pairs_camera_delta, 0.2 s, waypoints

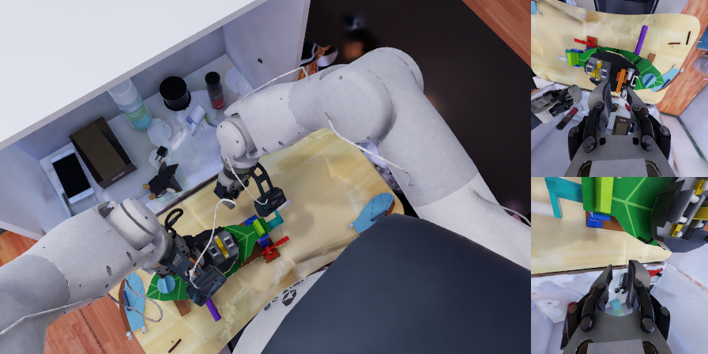R -85 50 1036, -19 58 79, -68 50 -53, 23. L -156 175 896, 27 36 89, -68 73 -8, 24. Camera 1150, 0 -30 -95

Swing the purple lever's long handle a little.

R: position x=+32 y=-7 z=+8 rotation rx=+0.0 ry=+3.9 rz=+5.4 grip=+1 | L: position x=-3 y=+2 z=-2 rotation rx=-1.6 ry=+2.5 rz=-5.8 grip=+1
